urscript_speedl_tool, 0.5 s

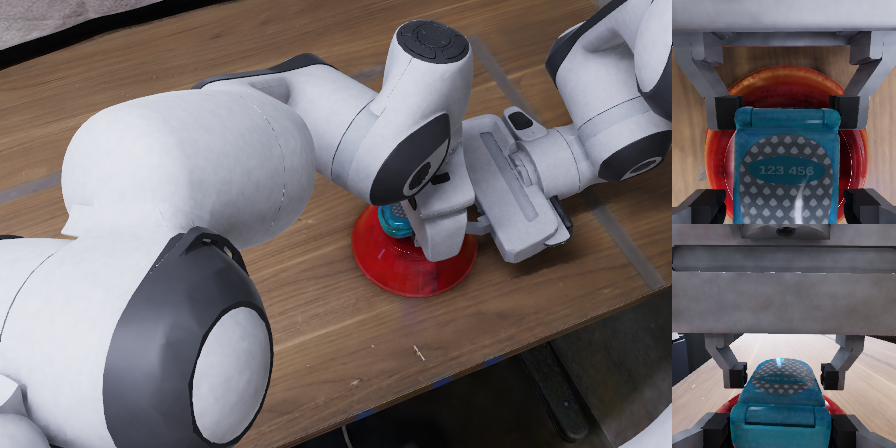R 138 814 558, -93 17 -31, -32 0 95, 52. L 89 803 543, 0 100 0, 32 0 -95, 65. Camera 883, 0 84 55, 100 0 0

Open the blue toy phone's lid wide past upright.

speedl(in_tool([0.000, 0.000, 0.000, 0.00, 0.00, 0.00]), a=5) # right
rq_move(110) # right
speedl(in_tool([0.000, 0.001, -0.001, 0.00, 0.00, 0.00]), a=5) # left
rq_move(44) # left
